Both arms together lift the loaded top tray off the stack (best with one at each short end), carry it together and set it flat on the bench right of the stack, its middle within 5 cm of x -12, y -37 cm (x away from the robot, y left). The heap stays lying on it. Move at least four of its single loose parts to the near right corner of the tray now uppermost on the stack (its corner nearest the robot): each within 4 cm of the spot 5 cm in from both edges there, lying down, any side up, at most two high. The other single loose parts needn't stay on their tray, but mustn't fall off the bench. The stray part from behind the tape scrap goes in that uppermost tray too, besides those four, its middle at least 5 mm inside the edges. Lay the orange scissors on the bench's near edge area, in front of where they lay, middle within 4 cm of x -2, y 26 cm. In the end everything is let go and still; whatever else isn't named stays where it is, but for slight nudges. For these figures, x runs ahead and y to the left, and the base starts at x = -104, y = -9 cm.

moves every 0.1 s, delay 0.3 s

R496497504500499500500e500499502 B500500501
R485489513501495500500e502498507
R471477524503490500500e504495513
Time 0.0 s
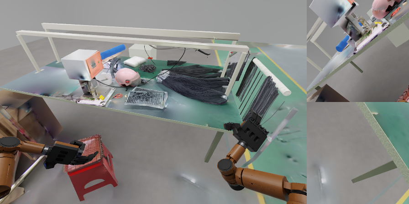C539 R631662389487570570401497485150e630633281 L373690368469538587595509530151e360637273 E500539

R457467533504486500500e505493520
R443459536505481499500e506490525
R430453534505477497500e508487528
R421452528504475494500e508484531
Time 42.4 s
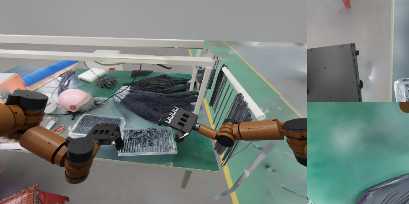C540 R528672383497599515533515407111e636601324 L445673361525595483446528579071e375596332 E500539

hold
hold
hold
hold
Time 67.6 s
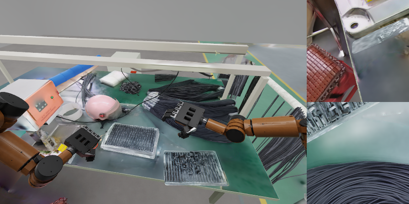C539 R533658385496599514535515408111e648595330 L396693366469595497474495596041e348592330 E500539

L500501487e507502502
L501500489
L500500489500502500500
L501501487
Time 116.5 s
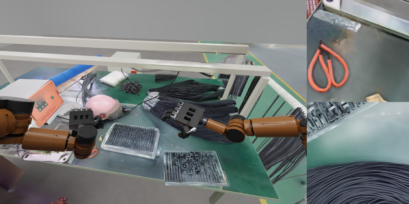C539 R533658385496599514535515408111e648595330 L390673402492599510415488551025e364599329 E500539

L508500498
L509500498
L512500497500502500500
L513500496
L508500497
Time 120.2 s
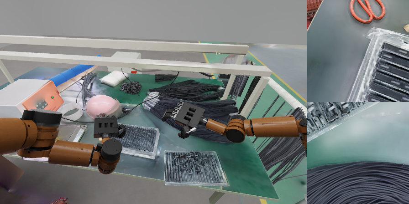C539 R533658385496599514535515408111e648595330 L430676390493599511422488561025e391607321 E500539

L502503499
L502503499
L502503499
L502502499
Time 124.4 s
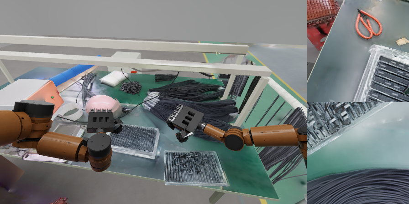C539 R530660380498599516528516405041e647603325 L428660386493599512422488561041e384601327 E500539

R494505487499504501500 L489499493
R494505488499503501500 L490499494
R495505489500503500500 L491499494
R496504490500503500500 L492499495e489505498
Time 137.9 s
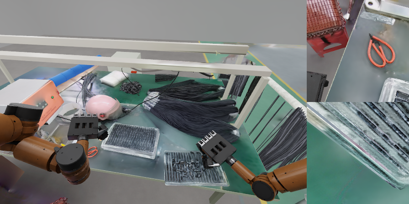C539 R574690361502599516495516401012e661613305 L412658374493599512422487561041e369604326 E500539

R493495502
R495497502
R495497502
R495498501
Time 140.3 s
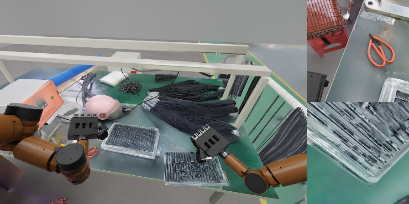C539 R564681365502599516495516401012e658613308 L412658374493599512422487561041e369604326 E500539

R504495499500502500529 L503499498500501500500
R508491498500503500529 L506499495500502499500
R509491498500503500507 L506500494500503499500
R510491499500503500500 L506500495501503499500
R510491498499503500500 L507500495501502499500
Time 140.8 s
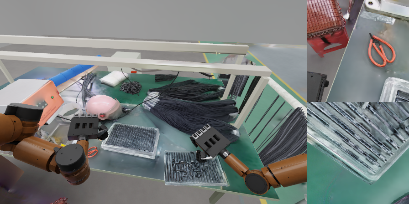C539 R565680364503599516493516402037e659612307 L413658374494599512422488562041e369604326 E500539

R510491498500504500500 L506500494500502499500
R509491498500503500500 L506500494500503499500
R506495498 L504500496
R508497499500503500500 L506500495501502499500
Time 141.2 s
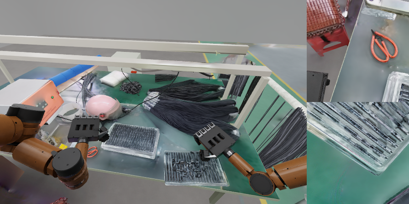C539 R569676364504599516488516402041e662611306 L416658371496599513425488565041e370605326 E500539

R512496498500506500500 L509500493501503499500e498507494
R512496497500506501500 L509500492500504499500e498507494
R512497497500505501500 L509501491501504498500
R512497497499505500500 L508500492501503498500
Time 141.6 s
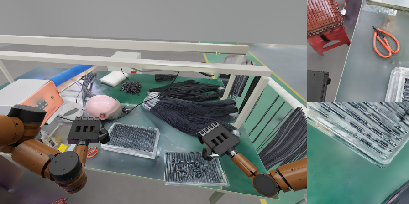C539 R573673364505599516483516403041e664611304 L418658369497599514427489567041e370606325 E500539

R508498498499506500500 L509500492500503499500
R505499499500507500500 L510500492501504499500
R504500499500507500500 L510500491501504498500
R503500498500507500500 L510500490501504498500
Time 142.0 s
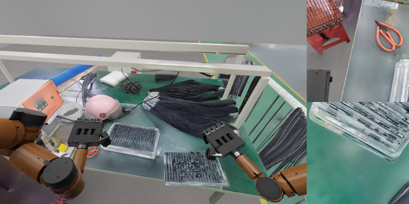C539 R578671363506599515475516405041e665612301 L422658366501599515430490571041e370608323 E500539

R502500498500506500500 L508500493501503499500
R502500499500506501500 L508500493500503499500e497506494
R504500499500507500500 L510500492500504498500e496507493
R504501498499507500500 L509501491501504498500
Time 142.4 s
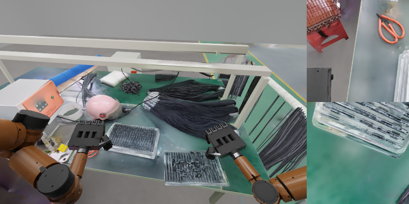C539 R580671362508599514464516408041e661616299 L427658362504599517435490575041e371610322 E500539

R503500499500507501500 L510500491501504499500
R503500499500506500500 L508500493500503499500
R505500498499506500500 L507500493501503499500
R508500498500507500500 L509500492501504499500
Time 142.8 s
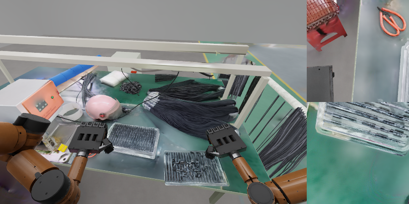C539 R582671362509599513455516412041e657619297 L431658358507598517439491579041e371612320 E500539

R509500498500507500500 L510500491501504498500
R508500498500508501500 L510499491501504498500e498506493
R506500499500506500500 L508500493500503499500e497506494
R507501498500505500500 L507501493500503499500
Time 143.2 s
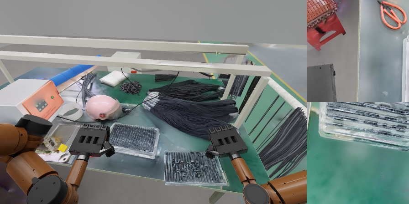C539 R585671362511599512446516418041e654622295 L435658355510598518443491582041e372613319 E500539

R510500498500507500500 L510500491501504498500
R511500498500508500500 L510500491501504498500
R510500498500508501500 L510500491501504499500
R507501498500505500500 L508500493501503499500
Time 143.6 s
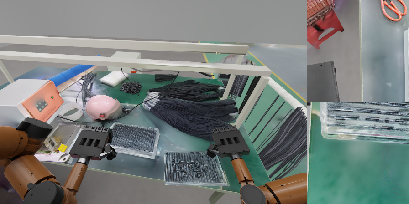C539 R589671361512599511437516424041e651624293 L439657352514597518447491585041e371615317 E500539

R508500498500505500500 L508500493500503499500
R511500498500507500500 L509499492500504499500
R510500498500508500500 L510499491501504498500
R510500498499508500500 L510500491501504498500
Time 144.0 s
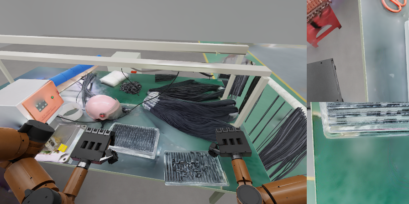C539 R594671360513599510430516431041e648626292 L443657348517597519452491587041e373616315 E500539

R508500498500505500500 L507500493501503499500
R508500498500505500500 L507500493501503499500
R510500498500507500500 L510500492500504498500
R510500499500508500500 L510500491501504498500
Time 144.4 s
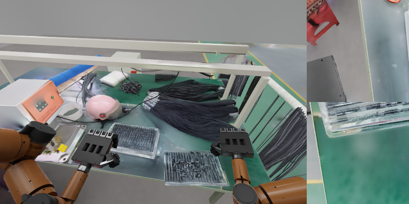C539 R598671359514599508422516439041e645627290 L447657345520596519457491590041e373617315 E500539

R510500498500508500500 L510500491501504499500
R508500498500506501500 L508500493
R508500499500506500500 L508500493501503499500
R510500499500507500500 L510500492501504498500
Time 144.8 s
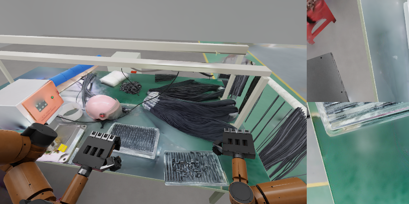C539 R603671359515599507416516448041e643629289 L451657341524595519462491592041e374617314 E500539

R510500498500507500500e494504490 L510500491501504498500
R511500498500507500500e493505489 L510500491501504498500
R508501498500506501500 L507500493
R508500498500506500500 L507499494500503499500
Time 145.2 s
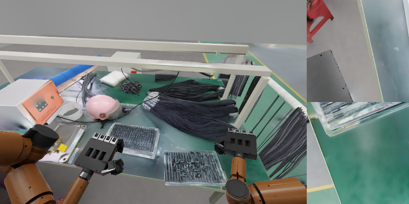C539 R607671358515599505412516456041e641629289 L455657338526595519466491594041e375618313 E500539

R509500498500506500500 L508500493501504499500
R508500499500506500500 L507500493501503499500
R507500499500505500500e493504491 L507500493500503499500
R506500499500504500500e494504489 L507500495501502499500
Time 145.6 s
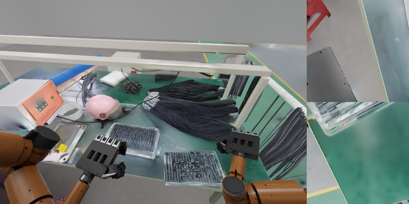C539 R611671357516599504408516465041e638631286 L459657335529594518471491595041e376619312 E500539

R507501498499505500500 L506500496501502499500
R505500499500504500500 L504500496e506497503
R504500499500503500500 L504499496500502499500e506497503
R504500499500503500500 L505499496
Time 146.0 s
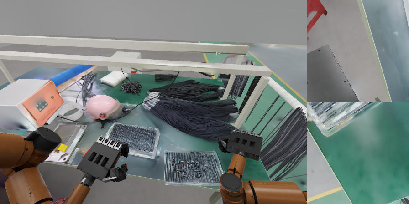C539 R615671357516599502405516473041e636632284 L462657332532593518475490596041e378619311 E500539

R504500500500503500500e495503490 L504500497501501500500
R504500500e495503489 L504500497501502499500
R504501498500503501500 L503500497
R503500499 L502500498
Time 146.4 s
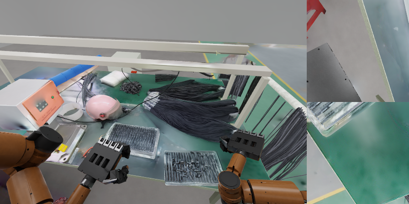C539 R617671357516599502404516478041e634632284 L464657331533593518477490597041e379619312 E500539

R502500500500502500500 L503500498
R502500499 L503500498500501500500
R502500499500501500500 L502500498
R502500500500502500500e495502493 L502500498500501499500
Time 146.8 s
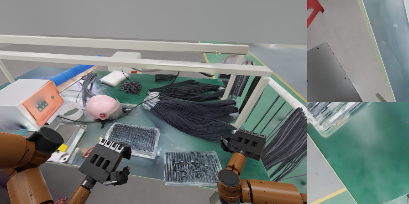C539 R618671356516599501403516482041e633633281 L465657329534592518479489597041e380619311 E500539

R502500500e495502493 L502500498
R502501499 L501500499
R502500500500501500500 L502500498500501500500
R502500499500502500500 L502500498
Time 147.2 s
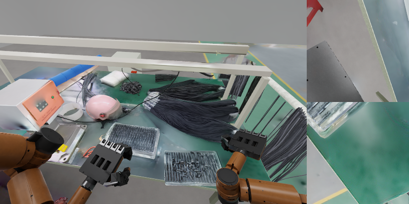C539 R619671356516599501403516484041e632633280 L466657328535592517480489597041e380619311 E500539

R502500499 L501499499
R502500500500501500500 L502499499501501500500
L502500498
R502500500500502500500 L502500498500501499500
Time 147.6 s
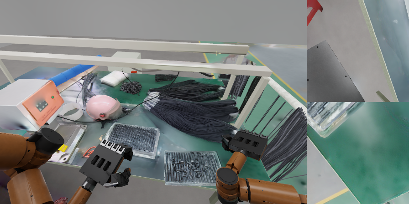C539 R620671356516599500402516486041e631634280 L467657328535592517481489598041e380619311 E500539

R502500500e495502495 L502500499e504497503
R501500500e496502494 L501500499e504497503
hold
hold
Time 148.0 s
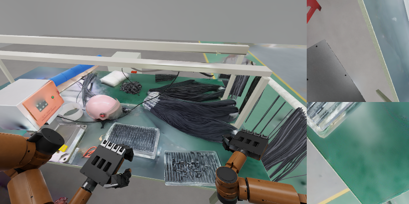C539 R621671356516599500402516488041e631634280 L468656327536592517482489598041e381619311 E500539

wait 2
B501505500
B502510500
B502515500
B503519500
B503520500
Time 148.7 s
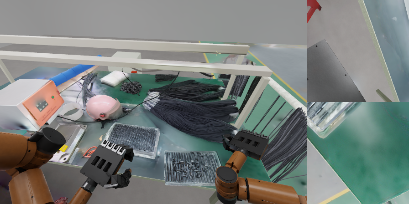C539 R621671356516599500402516488041e629634278 L468656327537592517483489598041e381619311 E500539

B503521500
B503521500
B503521500
B504521500
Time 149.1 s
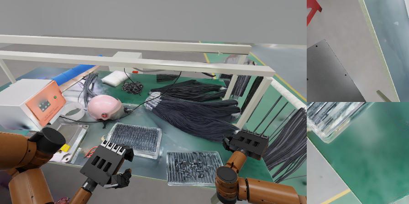C539 R620672355516599500402516488041e629635277 L467657326537592517483489598041e381620311 E500539

B504521500
B504521500
B503521500
B503521500
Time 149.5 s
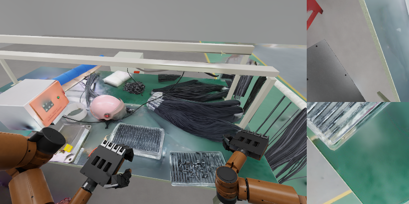C539 R624669353516599500402516489041e631633275 L470655326537592516484489598041e384617311 E500539

B503520500
B503520499
B503520500
B503521500
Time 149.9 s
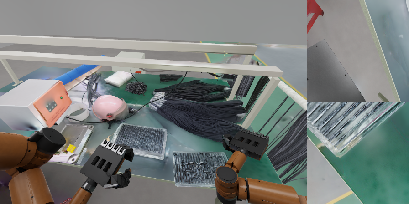C539 R625670355516599500402516489041e634634278 L472656327537592517483489598041e386618312 E500539

B504521500
B504521499
B504521500
B503521500
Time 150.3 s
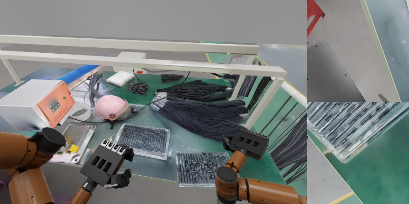C540 R623673352516599500402516488041e632637275 L470659324537592517483489598041e384621308 E500539

B503521499
B503521500
B503521500
B503521500
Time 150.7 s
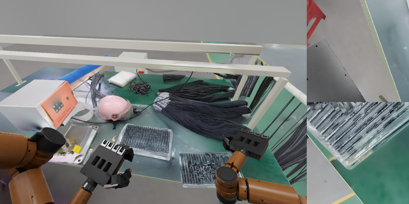C539 R626674354516599500402516489041e635638276 L473660326537592517483489598041e387622310 E500539

B503521500
B504520499
B504520500
B504520499
